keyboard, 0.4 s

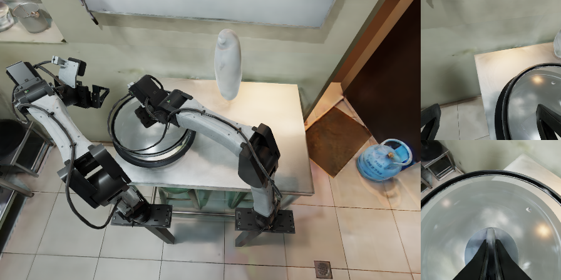R -201 644 474, -45 73 52, 74 -1 67, 8. L -369 573 513, 26 55 80, 95 -3 -30, 98. Camera 877, 1 87 49, 100 -2 0

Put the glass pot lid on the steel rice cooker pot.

R> d1 f35 s3 x8
